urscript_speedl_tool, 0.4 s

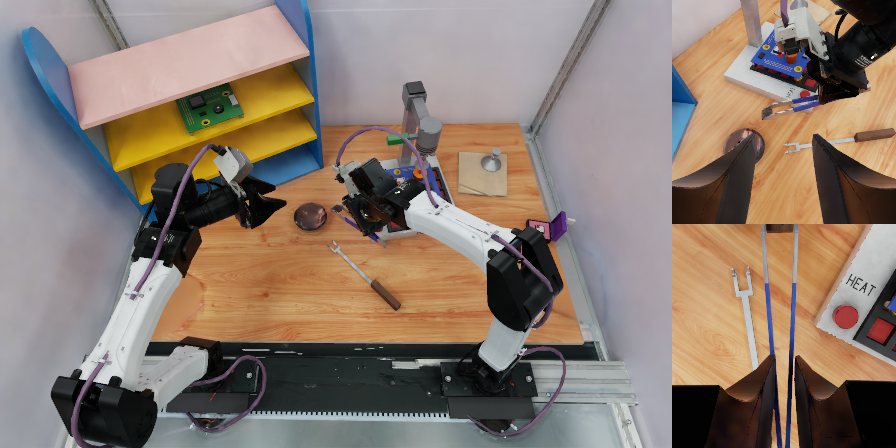R 31 829 503, -34 82 46, 81 1 59, 16. L -146 647 467, 82 18 55, 56 -1 -83, 42. Camera 966, -3 85 52, 100 4 0

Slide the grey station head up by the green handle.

speedl(in_tool([0.075, -0.041, 0.102, 0.06, 0.09, -0.07]), a=5) # right
rq_move(231) # right
speedl(in_tool([0.000, 0.000, 0.000, 0.00, 0.00, 0.00]), a=5) # left
rq_move(136) # left
